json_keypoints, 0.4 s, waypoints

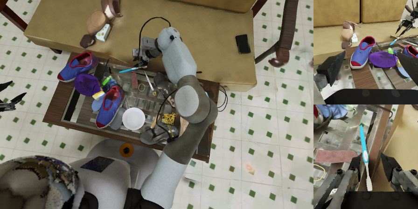R 609 44 155, -8 62 -78, 94 30 14, 34. L 294 456 330, 89 -36 -29, -36 -93 4, 92. Camera 201 -183 945, 24 5 -97, 23 -97 0
{"right": {"points": [618.1, -29.9, 248.6, 582.9, 36.1, 150.9, 634.2, 52.4, 158.5]}, "left": {"points": [188.1, 498.6, 365.2, 274.1, 403.3, 332.4, 314.9, 507.7, 327.9]}}

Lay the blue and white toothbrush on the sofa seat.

{"right": {"points": [611.3, -17.0, 203.4, 578.1, 46.4, 103.3, 629.0, 61.8, 110.7]}}
